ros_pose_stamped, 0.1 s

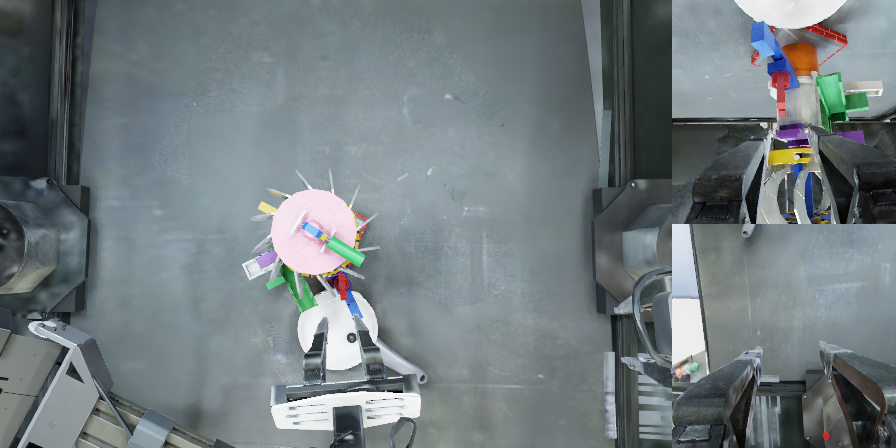R -87 -292 242, -18 39 -90, 98 -2 -21, 42. L -91 0 166, 67 5 -74, -10 99 -2, 26. Camera -4 6 721, 6 0 -100, 0 -100 0
right_pose: {position: {x: -0.0869, y: -0.2915, z: 0.2423}, orientation: {x: -0.712, y: -0.666, z: -0.070, w: 0.209}}
right_gripper: {position: 0.0421}
left_pose: {position: {x: -0.0910, y: 0.0003, z: 0.1656}, orientation: {x: -0.051, y: 0.932, z: 0.008, w: 0.358}}
left_gripper: {position: 0.0260}

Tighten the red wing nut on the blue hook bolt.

right_pose: {position: {x: -0.0868, y: -0.2915, z: 0.2422}, orientation: {x: -0.712, y: -0.667, z: -0.070, w: 0.209}}
left_pose: {position: {x: -0.0841, y: -0.0082, z: 0.1506}, orientation: {x: -0.050, y: 0.922, z: 0.022, w: 0.384}}
left_gripper: {position: 0.0250}
